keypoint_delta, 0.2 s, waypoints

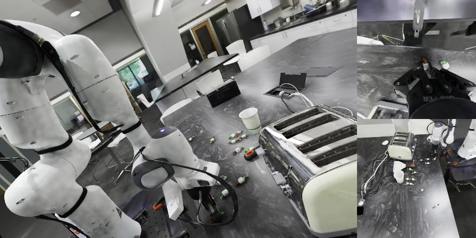R -127 497 421, 0 100 0, -26 0 97, 21. Camera 512, -17 31 93, 88 47 0

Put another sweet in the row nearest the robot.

R500500500506500479494500521
